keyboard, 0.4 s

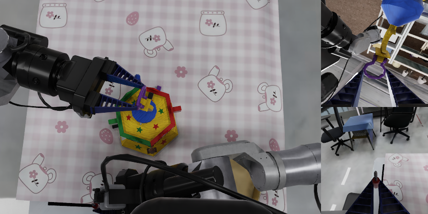R -135 799 -42, -85 50 -19, -13 16 98, 11. L -45 671 165, 95 -2 -31, 30 33 89, 47. Camera 968, 0 98 21, 100 0 0

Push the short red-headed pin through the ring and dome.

R> d34 r77 w11 k7 e5 l1 x11 L> x43
